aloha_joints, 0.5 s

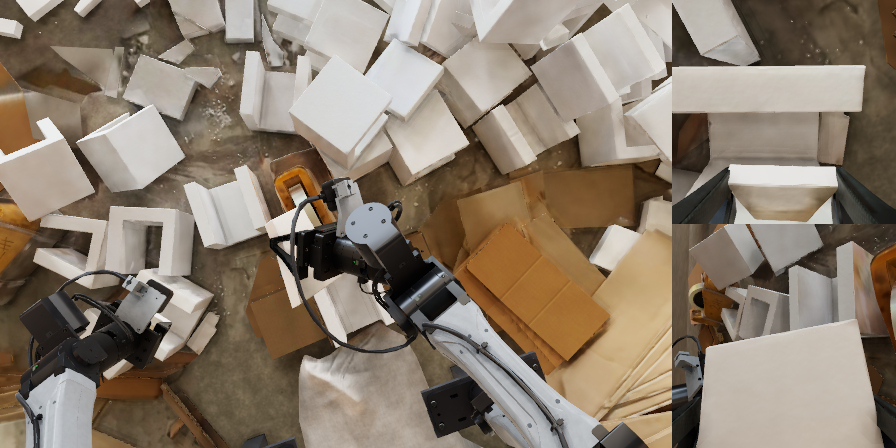R joints 20 86 48 -1 -28 46, 352 -8 258, 48 67 -56, 1 -65 -76, 83. L joints 20 105 58 -39 14 67, 310 286 123, 14 -21 -97, -75 -66 4, 51. Camera 301 -51 970, 7 -3 -100, -33 -94 0
[0.341, 1.837, 1.014, -0.687, 0.248, 1.175, 0.52, 0.349, 1.509, 0.830, -0.011, -0.486, 0.804, 0.84]

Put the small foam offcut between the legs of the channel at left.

[0.351, 1.849, 1.020, -0.634, 0.287, 1.200, 0.10, 0.350, 1.509, 0.829, -0.011, -0.486, 0.804, 0.43]
